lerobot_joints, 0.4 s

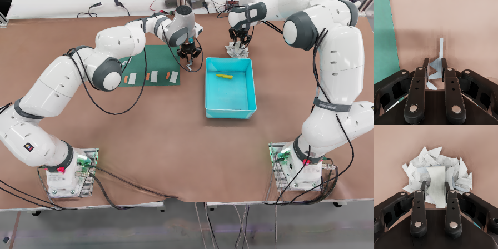R joints 18 43 -2 -90 2 134 52, 672 -332 44, 0 0 -100, -59 -81 0, 32. L joints -40 69 -7 -48 8 124 -46, 590 -50 23, 8 -8 -99, -1 -100 8, 20. Camera -305 -22 1028, 43 0 -90, -3 -100 -2
{"right_j1.pos": 18.2, "right_j2.pos": 43.5, "right_j3.pos": -2.4, "right_j4.pos": -90.3, "right_j5.pos": 1.6, "right_j6.pos": 134.5, "right_j7.pos": 52.3, "right_grip.pos": 37, "left_j1.pos": -40.2, "left_j2.pos": 69.2, "left_j3.pos": -7.3, "left_j4.pos": -48.4, "left_j5.pos": 8.1, "left_j6.pos": 124.0, "left_j7.pos": -46.2, "left_grip.pos": 23}

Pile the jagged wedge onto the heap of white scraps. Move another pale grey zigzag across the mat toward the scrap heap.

{"right_j1.pos": 18.3, "right_j2.pos": 43.5, "right_j3.pos": -2.5, "right_j4.pos": -90.3, "right_j5.pos": 1.6, "right_j6.pos": 134.5, "right_j7.pos": 52.3, "right_grip.pos": 53, "left_j1.pos": -40.1, "left_j2.pos": 68.7, "left_j3.pos": -7.3, "left_j4.pos": -49.1, "left_j5.pos": 8.0, "left_j6.pos": 123.6, "left_j7.pos": -46.2, "left_grip.pos": 41}
